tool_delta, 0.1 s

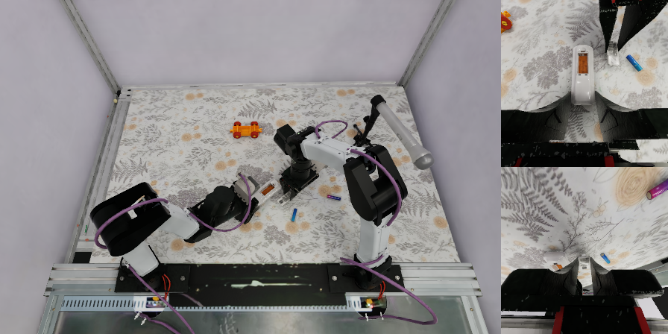R 102 925 437, 5 100 -5, 64 -6 -76, 23. L -20 935 414, 68 44 59, 66 -1 -75, 46. Camera 954, -2 86 50, 100 3 0

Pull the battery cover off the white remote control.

R500495506505498500496 L471499494500489501455
